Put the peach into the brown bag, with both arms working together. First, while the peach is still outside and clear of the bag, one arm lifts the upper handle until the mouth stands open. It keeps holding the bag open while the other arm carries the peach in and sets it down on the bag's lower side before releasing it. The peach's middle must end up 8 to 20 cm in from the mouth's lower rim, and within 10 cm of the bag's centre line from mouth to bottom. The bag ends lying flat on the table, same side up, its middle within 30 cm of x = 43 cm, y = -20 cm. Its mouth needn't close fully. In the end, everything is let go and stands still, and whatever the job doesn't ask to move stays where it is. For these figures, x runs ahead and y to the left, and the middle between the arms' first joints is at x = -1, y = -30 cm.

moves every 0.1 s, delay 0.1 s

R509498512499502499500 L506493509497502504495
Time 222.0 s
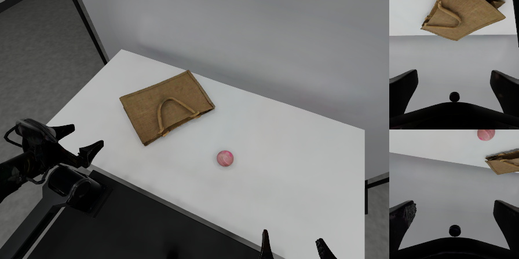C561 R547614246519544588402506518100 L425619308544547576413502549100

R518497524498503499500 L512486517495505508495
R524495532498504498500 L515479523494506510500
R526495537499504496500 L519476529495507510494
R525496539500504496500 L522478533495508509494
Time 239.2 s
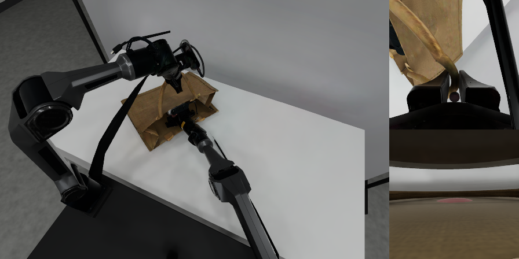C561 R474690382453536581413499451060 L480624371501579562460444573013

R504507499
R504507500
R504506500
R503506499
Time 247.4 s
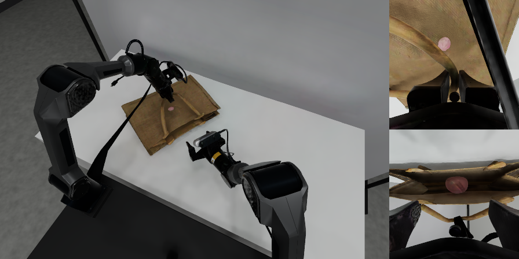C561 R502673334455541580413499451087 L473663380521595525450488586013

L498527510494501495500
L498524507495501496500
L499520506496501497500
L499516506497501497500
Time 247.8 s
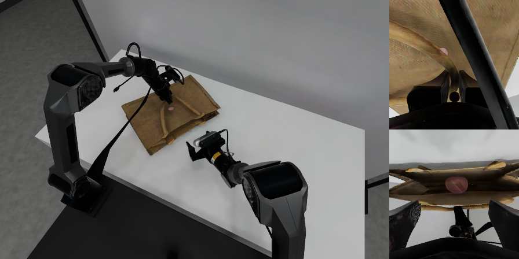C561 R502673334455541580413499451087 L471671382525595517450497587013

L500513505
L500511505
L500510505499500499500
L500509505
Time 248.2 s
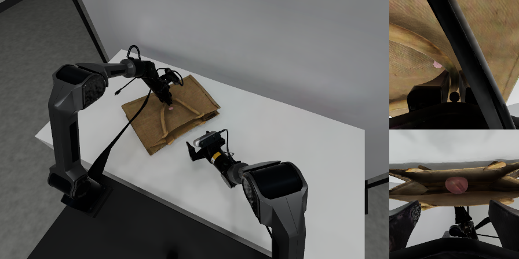C561 R502673334455541580413499451087 L471675383527595514450501587013

L500509505
L500509503
L500507503500501499534
L500504504501500499534
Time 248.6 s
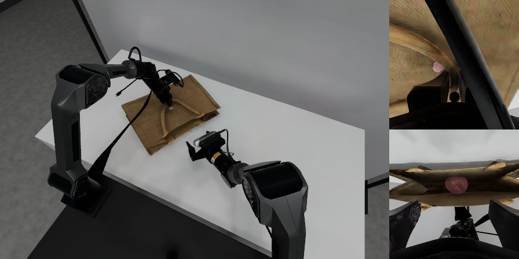C561 R502673334455541580413499451087 L471677383527595513450502587024

L500503503501500499522
L501503503501500499505
L500503502
L501503501
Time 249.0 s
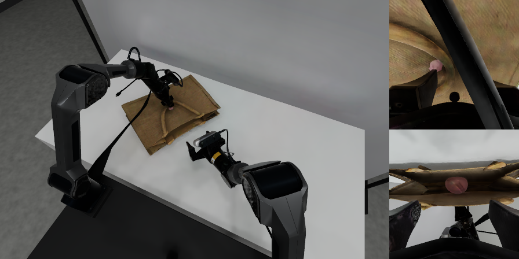C561 R502673334455541580413499451087 L471678384528595514450502587046

L500503501
L500502500
hold
hold
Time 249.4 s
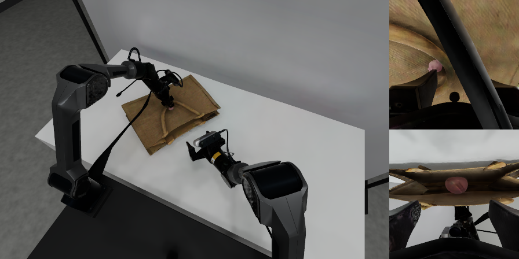C561 R502673334455541580413499451087 L471678384528595514450502587046

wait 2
L499485498
L498468496
L494455490
L491448485
L487448478
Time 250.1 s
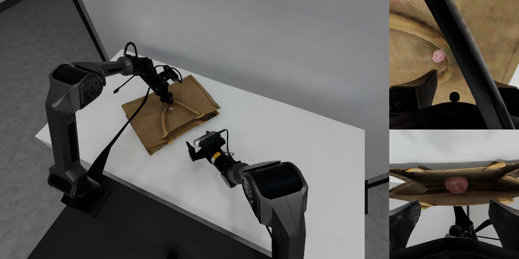C561 R502673334455541580413499451087 L471669383529594515450502587046

L483452471
L486470477498500502500
L491486486497500502500
L494497493498500502500
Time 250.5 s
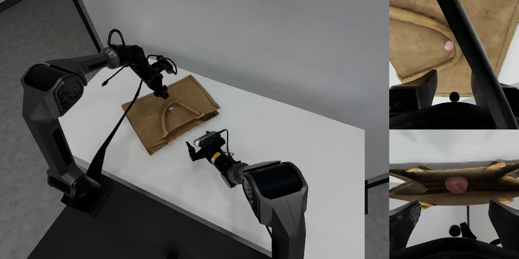C561 R502673334455541580413499451087 L468654377530594516451501587046

L495500494
L495499495
L496499496
L497499497
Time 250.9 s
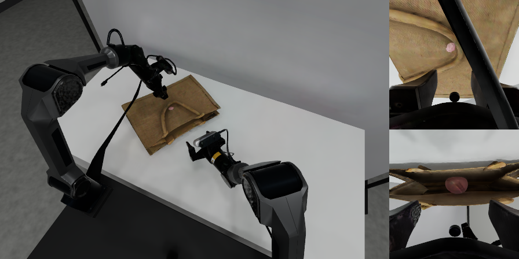C561 R502673334455541580413499451087 L467655376529595515451502587046

L498499498
L499499499
hold
hold
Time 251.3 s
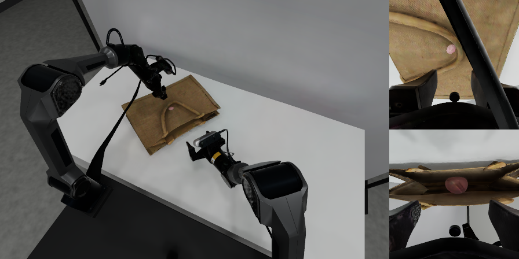C561 R502673334455541580413499451087 L466654376528595514451502587046

hold
hold
hold
hold
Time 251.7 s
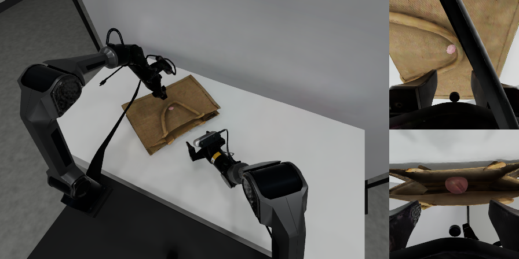C561 R502673334455541580413499451087 L466654376528595514451502587046

hold
hold
hold
hold
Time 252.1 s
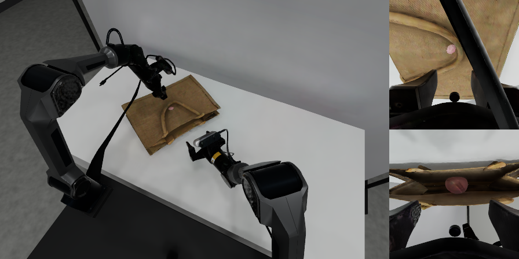C561 R502673334455541580413499451087 L466654376528595514451502587046

hold
hold
hold
hold
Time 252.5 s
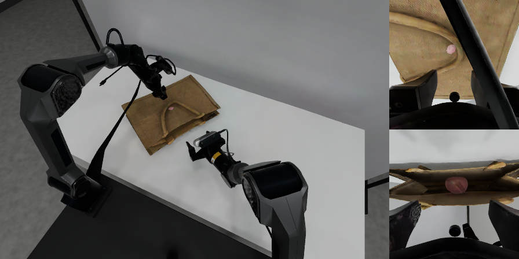C561 R502673334455541580413499451087 L466654376528595514451502587046

done
